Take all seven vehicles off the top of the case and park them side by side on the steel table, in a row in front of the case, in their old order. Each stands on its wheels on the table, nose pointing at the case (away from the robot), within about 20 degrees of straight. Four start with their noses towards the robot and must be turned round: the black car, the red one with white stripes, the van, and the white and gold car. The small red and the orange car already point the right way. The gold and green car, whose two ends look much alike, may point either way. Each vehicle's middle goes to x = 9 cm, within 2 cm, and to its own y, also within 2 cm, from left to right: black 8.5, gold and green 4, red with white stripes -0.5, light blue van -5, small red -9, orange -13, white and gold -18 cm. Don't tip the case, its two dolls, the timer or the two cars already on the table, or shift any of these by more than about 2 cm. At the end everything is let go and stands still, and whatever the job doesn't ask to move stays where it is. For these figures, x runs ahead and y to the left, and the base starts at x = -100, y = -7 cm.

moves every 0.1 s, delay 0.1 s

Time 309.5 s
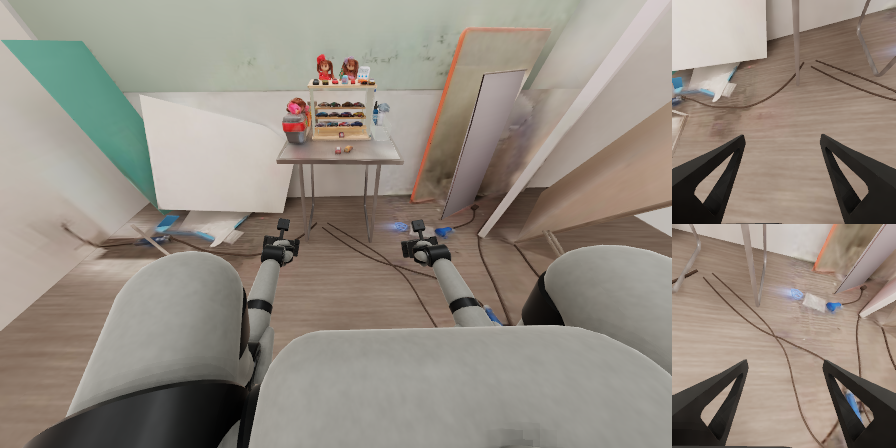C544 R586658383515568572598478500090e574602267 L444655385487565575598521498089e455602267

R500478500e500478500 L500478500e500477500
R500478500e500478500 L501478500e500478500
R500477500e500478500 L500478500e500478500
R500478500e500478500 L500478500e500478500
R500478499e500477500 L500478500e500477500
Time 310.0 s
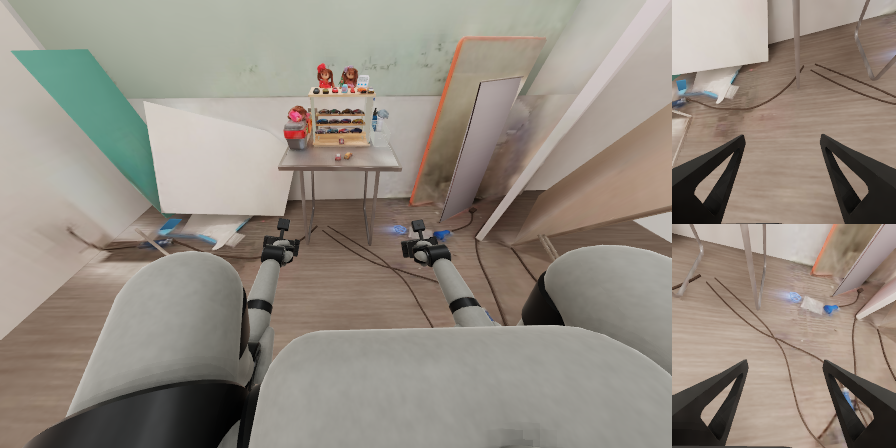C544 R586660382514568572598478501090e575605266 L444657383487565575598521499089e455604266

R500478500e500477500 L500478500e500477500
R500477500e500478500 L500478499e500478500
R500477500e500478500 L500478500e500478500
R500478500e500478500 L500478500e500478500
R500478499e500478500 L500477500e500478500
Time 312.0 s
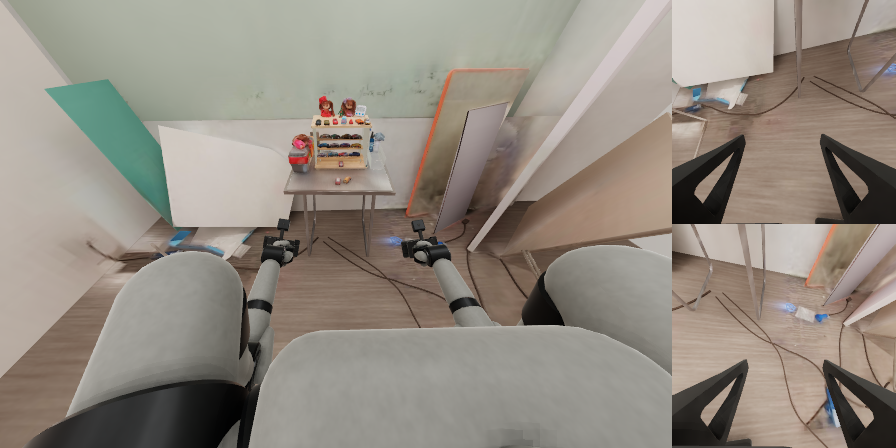C544 R586660382514568572598478501090e576605266 L444658382486565574598521500089e456605265

R500479499e500478500 L500478500e500478500
R500478500e500478500 L500478500e500478500
R500478499e500478500 L500478500e500478500
R500478499e500477500 L500478500e500478500
R500479499e500477500 L500477500e500477500
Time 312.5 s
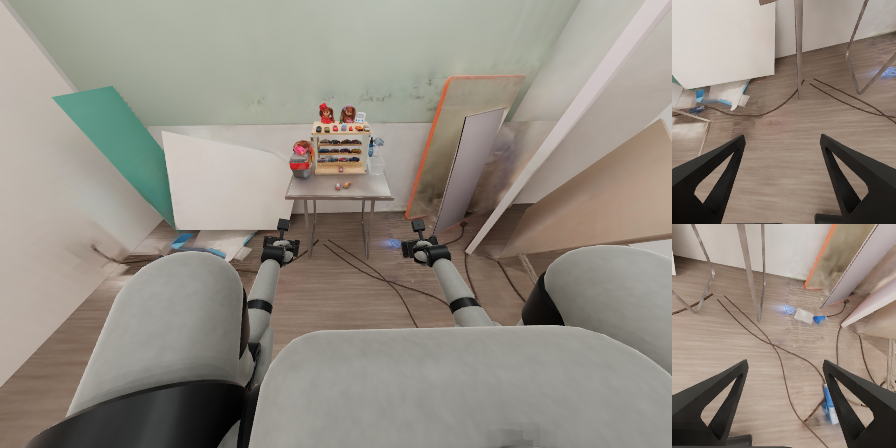C544 R587658383514568572598478502090e577603267 L445656383486565574598521500089e457603266

R500479499e500477500 L500477500e500478500
R500478500e500478500 L500478500e500478500
R500478500e500478500 L500478500e500478500
R500478500e500478500 L500478500e500478500
R500477500e500478500 L500477500e500478500
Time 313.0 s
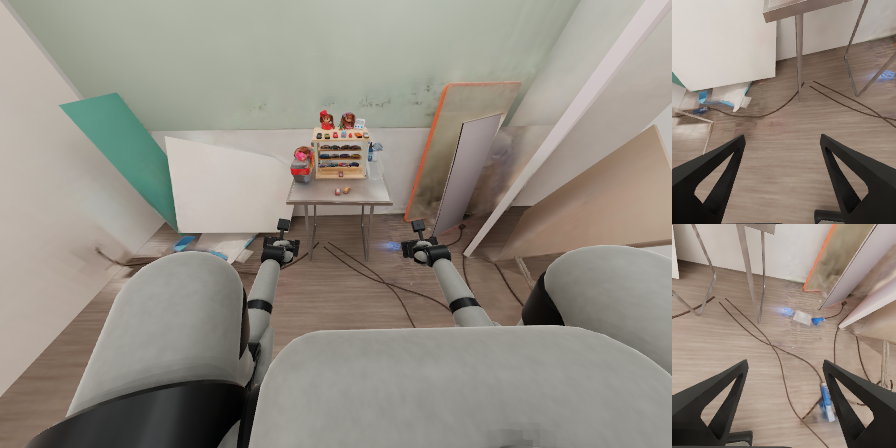C544 R588659381514568572598478502090e577603266 L445656382486565574598521500089e457603264

R500478500e500478500 L500477500e500478500
R500478500e500477500 L500478500e500478500
R500478500e500477500 L500478500e500477500
R500477500e500478500 L500478500e500477500
R500477500e500478500 L500477500e500478500
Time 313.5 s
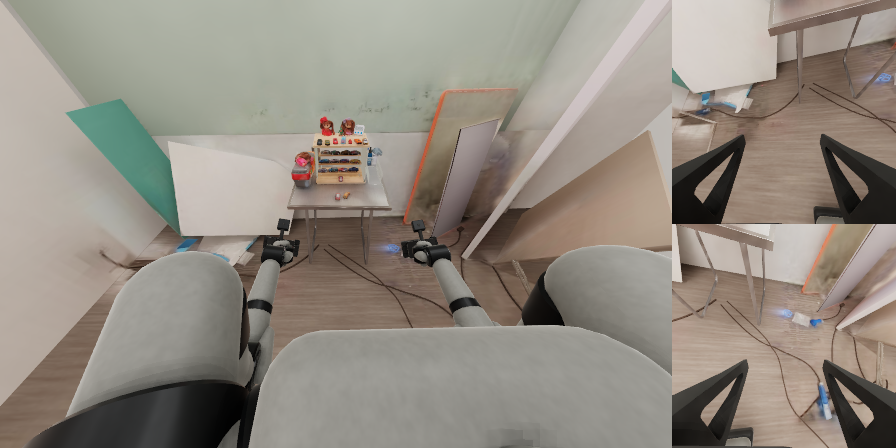C544 R584658385514568572598478501090e573603270 L442655387487565574598521499089e453603269

R500484500e500484500 L500484500e500484500
R500491500e500491500 L500491500e500491500
R500497499e500496500 L500496500e500496500
Re500497500 Le500498500
Re500498500 Le500498500
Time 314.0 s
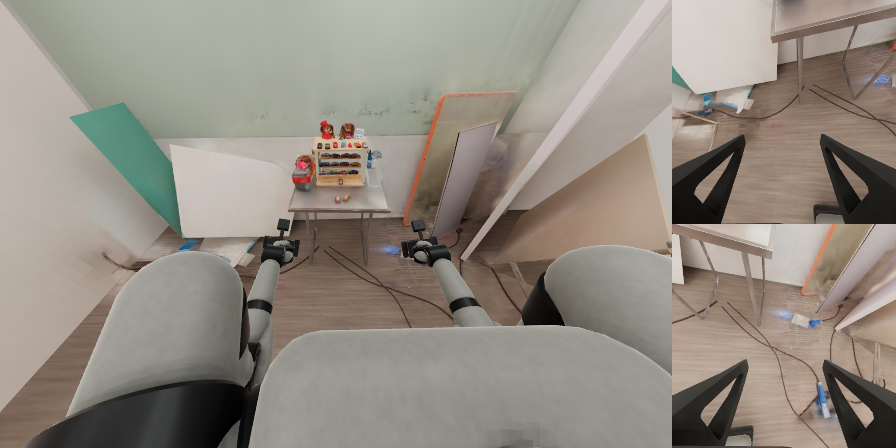C543 R586658382514568572598478501090e575602267 L444655383487565575598521499089e455602266

Re499498500 Le500498500
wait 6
L503498502e499498501
L511493507500503498500e497495506
L523485516500506496500e494491513
L533476523500509495500e491485521
L544470527500513494500e489480527
L550465526498515494500e487474531
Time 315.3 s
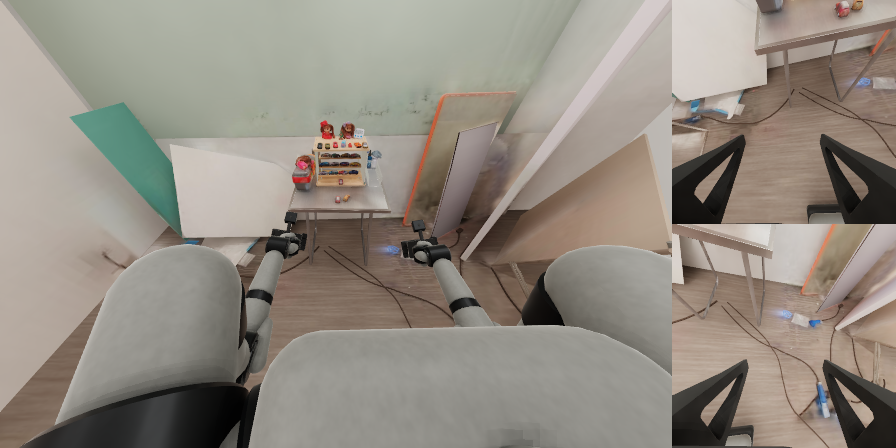C543 R586658382514568572598478501090e575602266 L455649389497566575598515490089e453598272

L552463522496516495500e486468534
L553461516495517497500e485462535
L548461509493518498500e484456535
L538464500490517501500e484450533
L526466493489515503500e484444530
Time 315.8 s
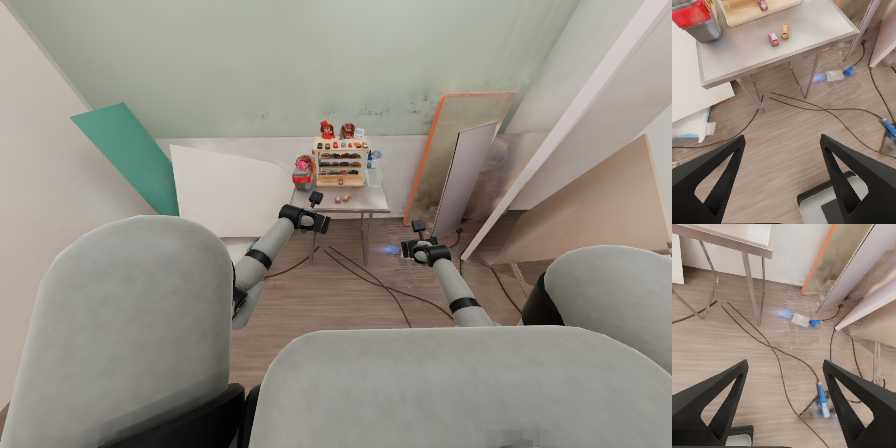C543 R586658382514568572598478501090e575602266 L483634395523573564592505461089e446581287

L514468486487514506500e485440526
L498470480486511508500e487436521
L482470477485507510500e488433515
L468469475485503511500e490432509
L457465475485499511500e492433503
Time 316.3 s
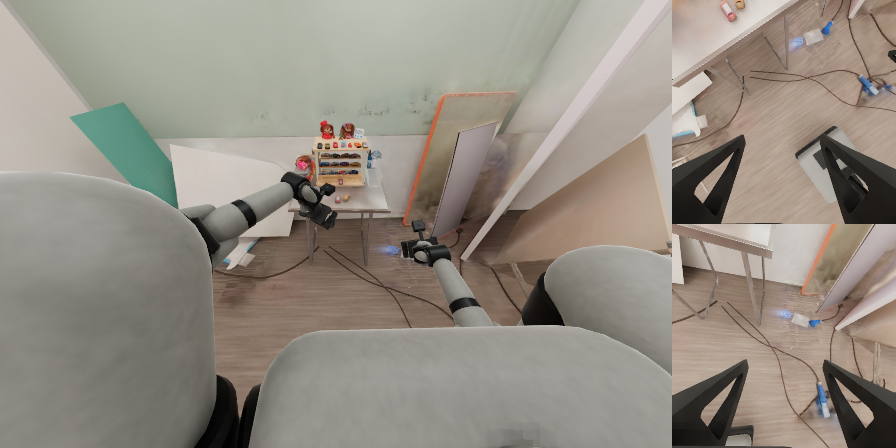C543 R586658382514568572598478501090e575602266 L487623383525590536581501442089e439552297

L449461474485495511500e493434496
L445457474487492510500e495437491
L445454474489490509500e496440486
L446452474491488507500e497445482
L451451476492487505500e498451480
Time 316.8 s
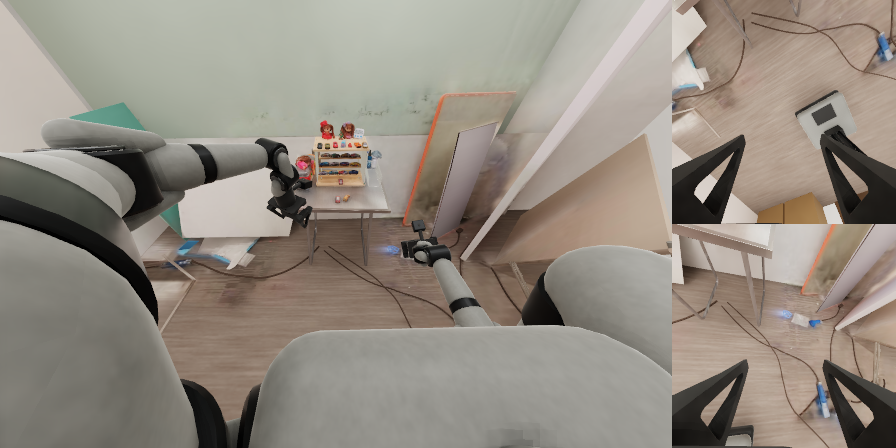C543 R586658382514568572598478501090e575602266 L462607366506599512587501451089e437523294

L457452477494487504500e499457479
L464456479496487502500e500464479
L470462481497488501500e500470480
L475468486499490501500e500477483
L484476490500493500500e500483487
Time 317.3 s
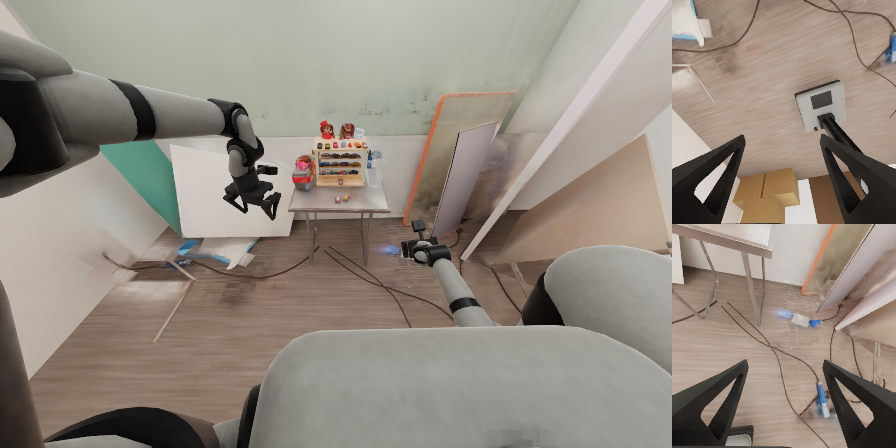C543 R586658382514568572598478501090e575602266 L443588353499600501596501471089e436506284

L492484495500496499500e501490493
L496492499e501495497
L500497501
hold
L501498501
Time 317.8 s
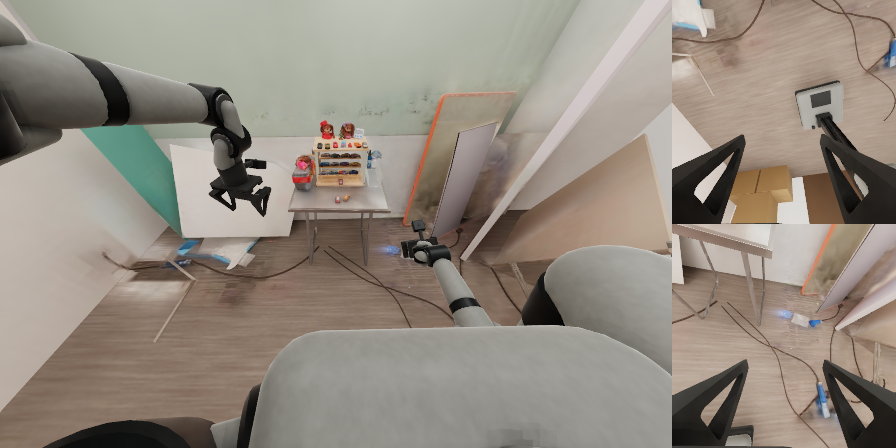C543 R586658382514568572598478501090e575602266 L440583350498600500597502475089e436502281

L501498501
L501498502
L500498502
L501498501
hold
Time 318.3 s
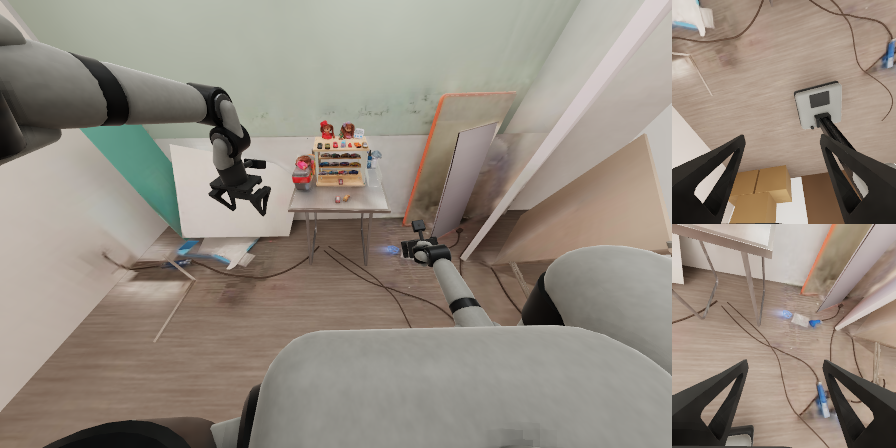C543 R586658382514568572598478501090e575602267 L440583350500600500597501476089e436502281

L501498501
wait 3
B505499500
B509497500
B514496500
B518495500
B519494500
B519494500
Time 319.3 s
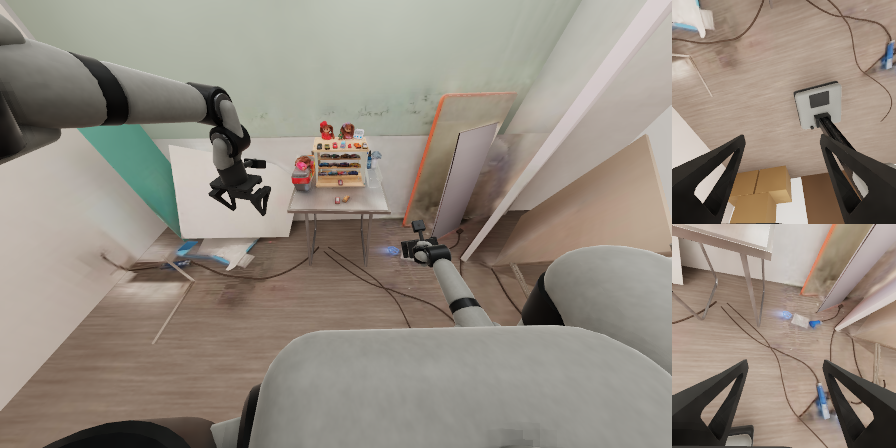C544 R589656380514568572598478502090e579601264 L443582346500600500597500477089e440501277

B519494500
B519494500
B519494500
B519494500
B519494500
